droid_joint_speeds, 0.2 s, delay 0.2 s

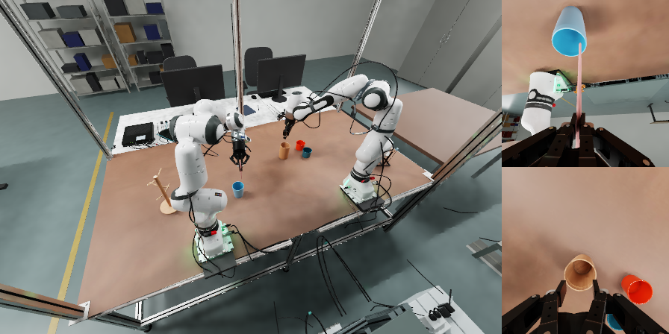R joints 12 8 21 -122 -1 134 -3, 487 -211 211, 5 6 -100, 60 -80 -2, 46. L joints -23 10 -14 -118 -17 76 -19, 213 255 269, -79 19 -58, -26 -97 3, 8. Camera -558 478 1093, 66 -25 -71, -35 -94 0

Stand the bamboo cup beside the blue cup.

[-0.01, 0.03, -0.03, 0.00, -0.04, 0.00, 0.03, 0.50, -0.03, -0.08, -0.03, -0.09, 0.07, 0.01, 0.08, 1.00]
